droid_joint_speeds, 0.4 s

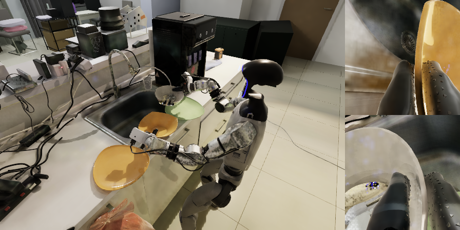R joints -41 -30 -22 1 71 66 -36, 430 -227 120, 94 3 -34, -14 -88 -46, 8. L joints -47 26 16 36 -49 68 -20, 426 128 50, 66 -63 -40, -18 -66 73, 7. Camera 20 682 683, 34 -72 -61, -91 -42 0

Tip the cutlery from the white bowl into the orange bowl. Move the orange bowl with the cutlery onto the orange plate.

[-0.59, -0.13, 0.45, 0.93, -0.33, -0.13, 0.61, 1.00, 0.00, 0.00, 0.00, 0.00, 0.00, 0.00, 0.00, 1.00]
